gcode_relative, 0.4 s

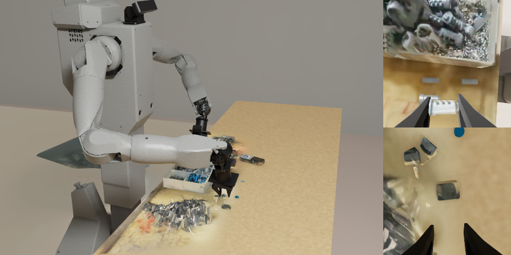R 601 -275 82, -1 32 -95, 100 -2 -2, 32. L 343 145 64, 4 -52 -85, -99 -13 3, 28. Camera 973 -1651 874, -33 88 -34, 94 35 0

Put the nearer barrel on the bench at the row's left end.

T1 G91 G1 X0.0 Y0.0 Z0.0 A0.0 B0.0 C0.0 S33.0
T2 G91 G1 X57.6 Y-4.6 Z2.7 A0.0 B-0.1 C-0.7 S17.2
